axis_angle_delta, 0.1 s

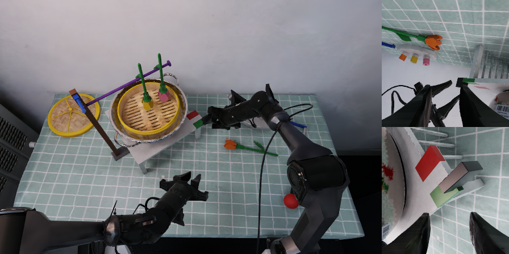R 404 -81 145, 15 63 -76, -5 -76 -65, 36. L 193 -18 171, 69 -41 -59, 32 91 -25, 26. Camera -17 -15 849, 50 1 -87, 1 -100 0

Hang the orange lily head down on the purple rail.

right position: -0.6 -2.1 -1.3; rotation: -0.53 -0.44 0.72 13.2; gripper: 3.7
left position: 0.0 0.0 0.0; rotation: 0.03 -0.83 -0.56 0.1; gripper: 2.7
